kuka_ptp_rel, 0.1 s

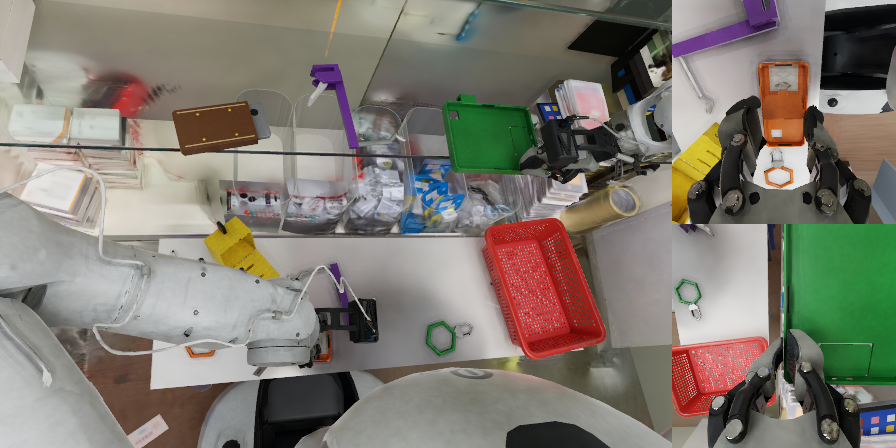R joints 51 -51 -79 -76 -42 -56 -30, 467 -314 277, 5 51 -86, 100 3 7, 3. L joints -3 -52 38 -127 29 7 -39, 202 65 97, -1 -34 -94, -100 2 0, 42. Camera 139 197 855, 34 -23 -91, -7 -97 22

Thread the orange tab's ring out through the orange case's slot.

R: PTP_REL {A1 -0.98, A2 -0.48, A3 0.37, A4 1.36, A5 -0.29, A6 -0.32, A7 -0.75}
R: GRIP(0.0)
L: GRIP(38.5)
